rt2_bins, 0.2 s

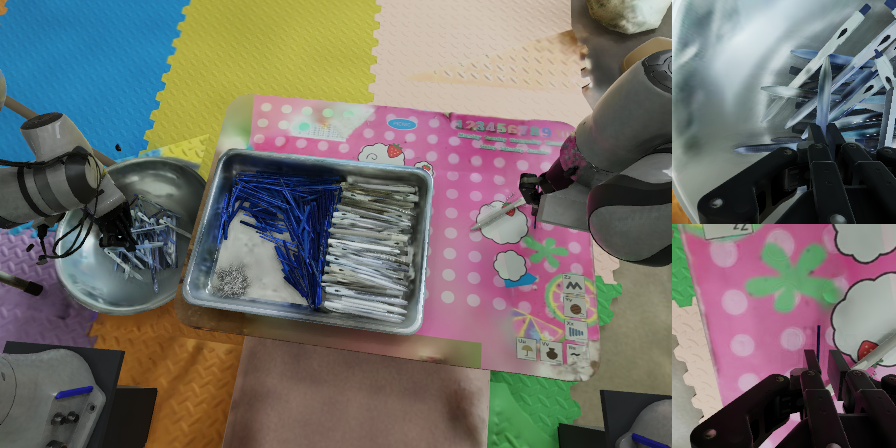R 361 -308 299, 0 -1 -100, 19 98 -1, 16. L 318 536 71, -35 -7 -93, 92 14 -36, 8. Camera 51 -8 984, 36 7 -93, 8 -100 -5

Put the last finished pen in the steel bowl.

0 128 128 128 128 128 128 208 128 128 129 128 129 128 197
